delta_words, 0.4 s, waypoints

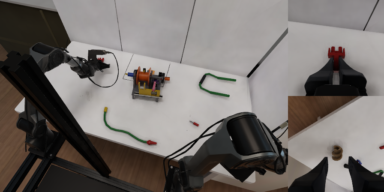R 377 735 214, -2 94 34, -72 -25 65, 43. L -274 764 791, 8 52 85, 100 1 -10, 10. Camera 799, 0 82 57, 100 0 0

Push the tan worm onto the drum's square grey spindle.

R right 0 open 1 L right 1 up 11 near 1 tipaway 1 ccw 1 tipright 1 close 10
